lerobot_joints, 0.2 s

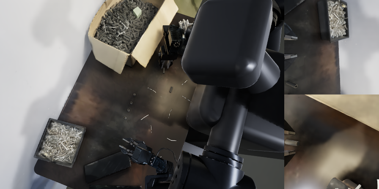R joints 32 -4 -13 -118 -114 36 -90, 193 -220 42, -1 25 -97, -90 -42 -9, 28. L joints 4 72 -81 -122 38 -29 59, 229 235 114, 87 -8 -48, -9 -100 0, 26. Camera 162 197 953, 9 -23 -97, -93 -36 0
{"right_j1.pos": 31.8, "right_j2.pos": -4.3, "right_j3.pos": -13.3, "right_j4.pos": -117.8, "right_j5.pos": -114.4, "right_j6.pos": 35.8, "right_j7.pos": -89.7, "right_grip.pos": 26, "left_j1.pos": 3.6, "left_j2.pos": 72.4, "left_j3.pos": -81.1, "left_j4.pos": -122.2, "left_j5.pos": 38.0, "left_j6.pos": -28.8, "left_j7.pos": 59.3, "left_grip.pos": 24}

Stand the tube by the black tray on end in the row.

{"right_j1.pos": 32.2, "right_j2.pos": -9.5, "right_j3.pos": -9.1, "right_j4.pos": -117.6, "right_j5.pos": -118.1, "right_j6.pos": 27.6, "right_j7.pos": -89.1, "right_grip.pos": 26, "left_j1.pos": 3.6, "left_j2.pos": 72.9, "left_j3.pos": -81.0, "left_j4.pos": -122.6, "left_j5.pos": 38.2, "left_j6.pos": -29.0, "left_j7.pos": 59.2, "left_grip.pos": 25}
